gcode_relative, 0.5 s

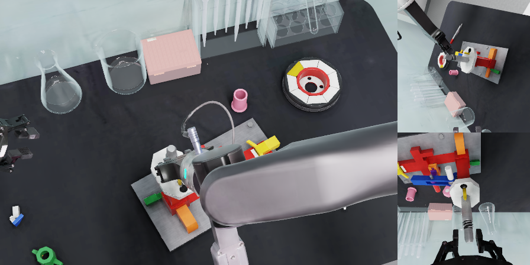R 441 36 264, 51 13 -85, -17 98 4, 28. L 496 254 318, 25 -71 -66, -44 53 -73, 28. Camera 93 86 1089, 42 -10 -90, -23 -97 0

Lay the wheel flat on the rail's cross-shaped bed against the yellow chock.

T1 G91 G1 X0.6 Y-23.2 Z15.8 A12.0 B-0.4 C-10.3 S50.3
T2 G91 G1 X0.0 Y0.0 Z0.0 A0.0 B0.0 C0.0 S27.4
